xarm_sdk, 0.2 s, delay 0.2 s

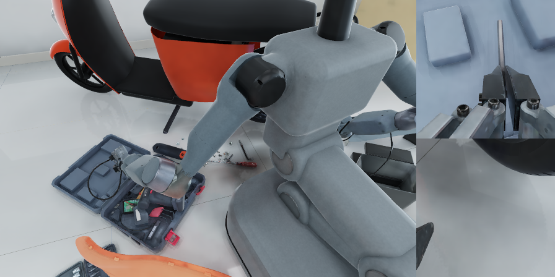R 290 -335 98, 76 22 -60, 28 -96 0, 101. L 494 601 68, 72 24 -66, 32 -95 0, 5. Camera -390 541 1033, 62 -32 -71, -46 -89 0
right.set_servo_cartesian([289.6, -335.0, 97.7, 180.0, -52.8, 16.3])
right.set_gripper_position(850)
left.set_servo_cartesian([494.2, 601.3, 68.1, 179.6, -49.0, 19.0])
left.set_gripper_position(38)

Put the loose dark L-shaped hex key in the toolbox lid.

left.set_servo_cartesian([494.4, 613.0, 43.1, 179.9, -49.1, 18.8])
left.set_gripper_position(0)
